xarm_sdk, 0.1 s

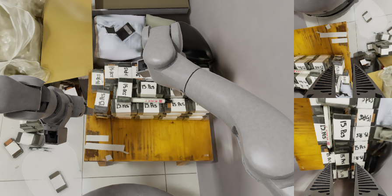R 636 -232 157, 9 -34 -94, 99 -9 12, 66. L 569 96 140, 23 -23 -94, 22 96 -18, 54. Camera 278 11 967, 36 -15 -92, -12 -99 11
right.set_servo_cartesian([636.5, -231.9, 157.4, 172.5, 19.4, 82.3])
right.set_gripper_position(470)
left.set_servo_cartesian([568.7, 95.7, 140.3, -169.1, 15.8, 170.1])
left.set_gripper_position(380)

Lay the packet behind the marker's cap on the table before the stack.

right.set_servo_cartesian([636.6, -234.5, 158.5, 172.4, 19.5, 82.6])
right.set_gripper_position(466)
left.set_servo_cartesian([568.7, 95.8, 140.2, -169.1, 15.8, 170.1])
left.set_gripper_position(387)
